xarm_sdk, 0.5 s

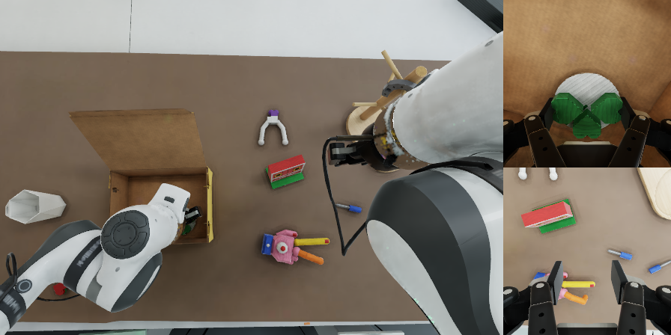R 553 -201 272, 1 1 -100, 4 -100 -1, 50. L 423 178 15, 0 0 -100, 42 -91 0, 76. Camera 462 0 751, 15 -2 -99, 1 -100 2
right.set_servo_cartesian([552.7, -201.5, 271.6, -179.7, -0.3, 2.5])
right.set_gripper_position(487)
left.set_servo_cartesian([422.5, 178.1, 14.7, 180.0, -0.1, 24.7])
left.set_gripper_position(739)

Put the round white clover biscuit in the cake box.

right.set_servo_cartesian([552.4, -201.4, 271.9, -179.6, -0.3, 2.5])
left.set_servo_cartesian([422.2, 178.2, 8.5, 180.0, 0.0, 24.6])
left.set_gripper_position(353)
